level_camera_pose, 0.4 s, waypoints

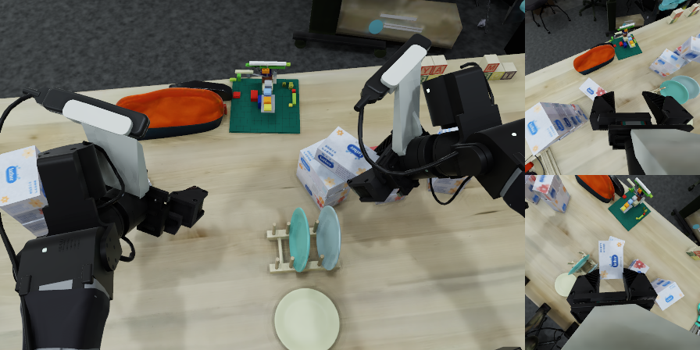R 166 590 348, -46 81 37, 64 1 77, 55. L -150 568 312, 25 65 72, 94 2 -34, 80. Camera 768, 0 87 49, 100 0 0
R541647337454581537564501577055 L462642328525565572594502466080

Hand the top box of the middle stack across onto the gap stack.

R551655342481584551594500535042 L444656332479566572596499529080
